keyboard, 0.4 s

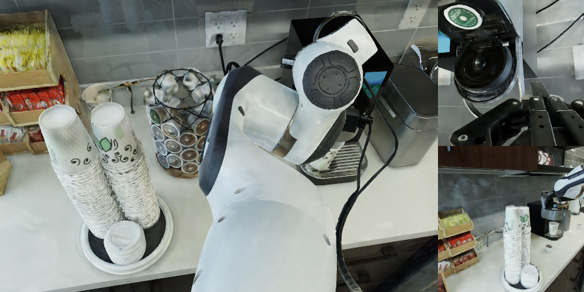R 198 466 604, 18 55 82, -98 1 21, 2. Camera 865, 0 78 63, 100 0 0

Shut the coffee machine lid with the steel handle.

> a30 r14 w38 i1 e11 l1 z3
